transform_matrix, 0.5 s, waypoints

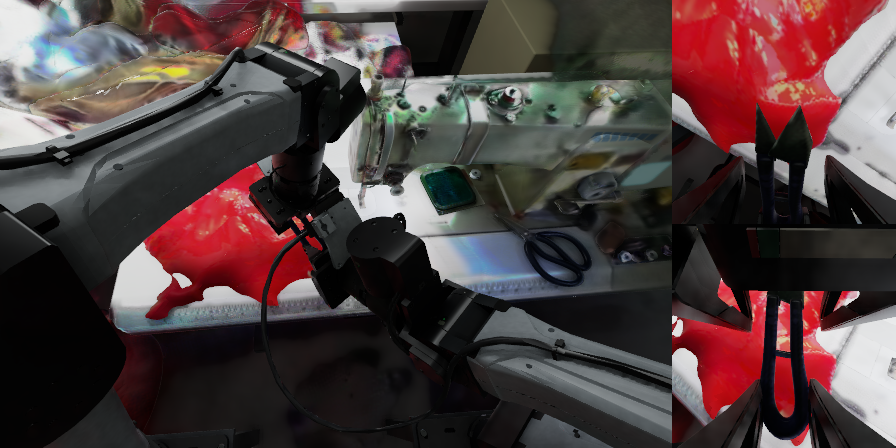R 269 -2 113, 68 51 -52, 60 -80 0, 32. L 317 33 123, 10 10 -99, 60 -80 -2, 58. Camera 52 1 564, 48 -6 -87, -6 -100 3
right matrix: 0.416 0.604 0.680 0.269 0.317 -0.797 0.514 -0.002 0.852 0.001 -0.523 0.113; gripper: 0.032
left matrix: 0.793 0.601 0.101 0.317 0.594 -0.799 0.098 0.033 0.140 -0.017 -0.990 0.123; gripper: 0.058

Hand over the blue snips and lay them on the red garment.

right matrix: 0.416 0.603 0.681 0.269 0.319 -0.798 0.511 -0.002 0.852 0.004 -0.524 0.113; gripper: 0.015
left matrix: 0.793 0.600 0.103 0.318 0.592 -0.800 0.102 0.033 0.144 -0.020 -0.989 0.124; gripper: 0.018
